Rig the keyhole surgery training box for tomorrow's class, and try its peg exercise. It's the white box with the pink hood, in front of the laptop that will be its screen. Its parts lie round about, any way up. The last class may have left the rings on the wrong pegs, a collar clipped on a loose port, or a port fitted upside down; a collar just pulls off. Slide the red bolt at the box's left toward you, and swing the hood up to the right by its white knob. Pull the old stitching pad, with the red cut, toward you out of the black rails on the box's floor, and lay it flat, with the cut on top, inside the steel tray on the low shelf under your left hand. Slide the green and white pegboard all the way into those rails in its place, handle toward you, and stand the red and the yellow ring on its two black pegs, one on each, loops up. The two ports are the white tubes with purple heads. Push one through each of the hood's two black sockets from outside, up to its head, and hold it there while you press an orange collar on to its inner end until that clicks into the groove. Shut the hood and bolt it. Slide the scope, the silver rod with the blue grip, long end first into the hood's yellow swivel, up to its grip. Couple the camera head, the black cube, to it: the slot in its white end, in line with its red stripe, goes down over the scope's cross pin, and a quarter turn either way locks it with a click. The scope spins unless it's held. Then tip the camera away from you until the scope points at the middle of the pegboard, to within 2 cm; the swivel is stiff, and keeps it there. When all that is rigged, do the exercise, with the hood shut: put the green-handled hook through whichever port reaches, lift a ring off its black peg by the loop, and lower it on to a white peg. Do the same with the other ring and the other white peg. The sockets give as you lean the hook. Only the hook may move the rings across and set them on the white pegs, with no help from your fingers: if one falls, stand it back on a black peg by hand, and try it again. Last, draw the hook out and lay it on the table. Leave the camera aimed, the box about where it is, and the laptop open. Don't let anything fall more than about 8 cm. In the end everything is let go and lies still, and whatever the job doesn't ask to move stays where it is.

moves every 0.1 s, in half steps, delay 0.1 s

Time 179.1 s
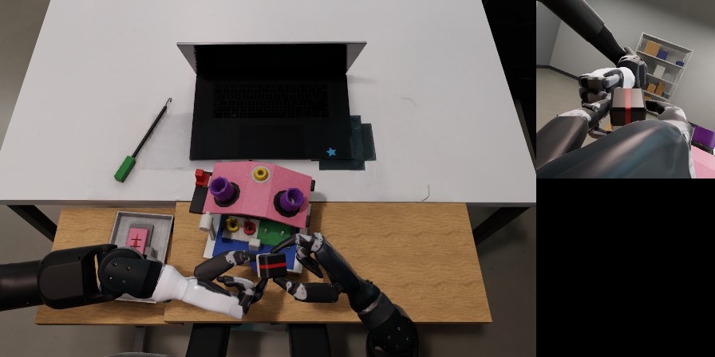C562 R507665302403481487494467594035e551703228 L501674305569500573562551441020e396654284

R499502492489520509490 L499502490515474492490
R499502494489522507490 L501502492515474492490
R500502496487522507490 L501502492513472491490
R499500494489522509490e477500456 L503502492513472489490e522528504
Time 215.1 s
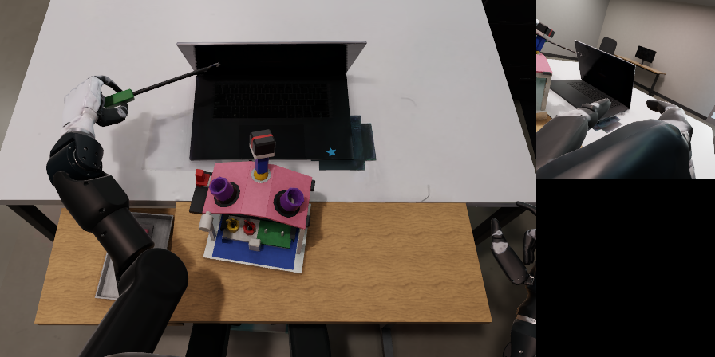C562 R598661322444493583580467551039e603683215 L432670387548571552467460586019e458666294

L514440495511526529490e454514499
L513442493511524529490e447518497
L509450491509522533490
L511456487507522533490
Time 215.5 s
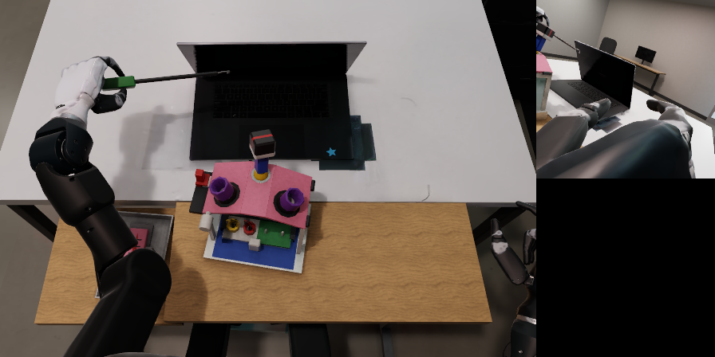C562 R598661322444493583580467551039e603683215 L436659386543576549489450586019e452667295

L515450486509522531490
L517444486511522531490e442504500
L515450484511522533490
L510458481510520535490
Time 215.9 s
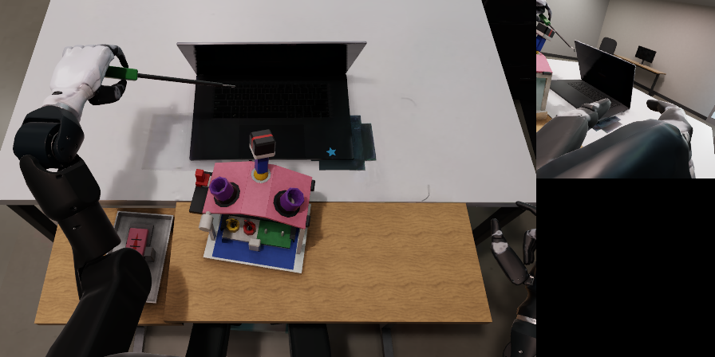C562 R598661322444493583580467551039e603683215 L440649383535580548513445582019e444666295

L512458479512520535490
L516456478512520535490
L514458476512520535490
L515460474512520535490e423478494
